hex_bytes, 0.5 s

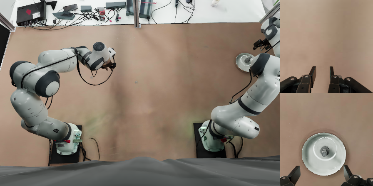R 913 1125 743, 0 100 0, 100 0 3, 87. L -253 1222 628, 0 100 8, 100 0 3, 30. Camera 1309, 0 95 33, 100 1 0

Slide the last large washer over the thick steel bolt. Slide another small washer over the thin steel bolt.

8008008008008008000126BEAD58548057D87FEA6D
